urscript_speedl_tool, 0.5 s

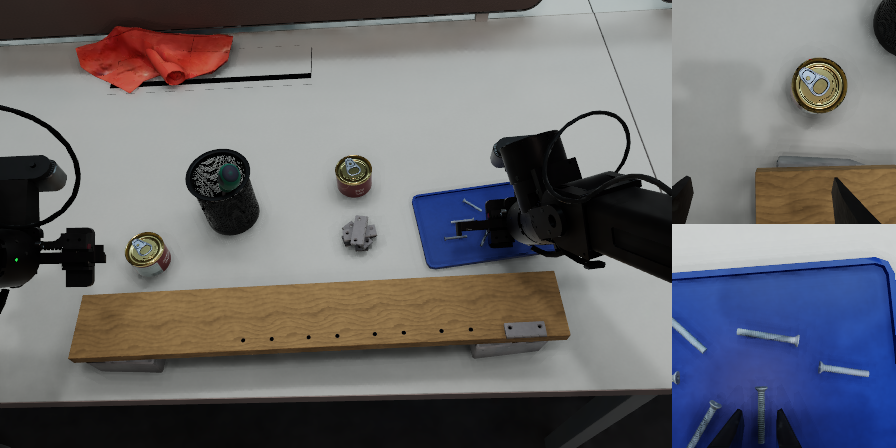R 195 666 403, -1 87 49, 100 -1 4, 17. L -352 548 307, 1 88 48, 100 -1 -2, 66. Camera 691, -6 85 53, 100 7 0

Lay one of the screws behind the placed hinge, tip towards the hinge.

speedl(in_tool([-0.008, 0.000, 0.014, 0.00, 0.01, 0.00]), a=5) # right
rq_move(235) # right
speedl(in_tool([0.000, 0.000, 0.000, 0.00, 0.00, 0.00]), a=5) # left
rq_move(62) # left
